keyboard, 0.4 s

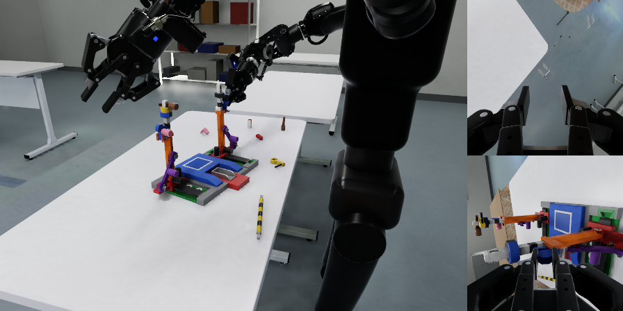R -22 277 1086, -46 53 -71, 28 85 45, 20. L -231 144 566, -64 75 -17, -61 -63 -48, 37. Camera 470, 0 40 92, 100 0 0

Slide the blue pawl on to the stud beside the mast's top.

R> a3 r3 s5 i9 l5 x20
